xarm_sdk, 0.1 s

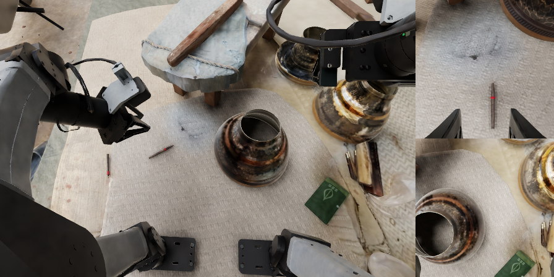R 270 -196 334, 46 -1 -89, 0 -100 1, 98. L 269 180 179, 31 -51 -80, -83 -55 2, 37. Camera 36 6 579, 44 4 -90, 4 -100 -3
right.set_servo_cartesian([269.9, -195.9, 333.7, 179.6, -27.3, 0.0])
right.set_gripper_position(850)
left.set_servo_cartesian([269.1, 180.4, 178.7, 178.4, -36.5, -55.6])
left.set_gripper_position(321)

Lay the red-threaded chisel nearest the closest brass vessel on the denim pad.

right.set_servo_cartesian([269.9, -195.8, 334.0, 179.6, -27.4, 0.0])
left.set_servo_cartesian([252.2, 192.7, 154.2, 179.6, -35.0, -57.7])
left.set_gripper_position(310)
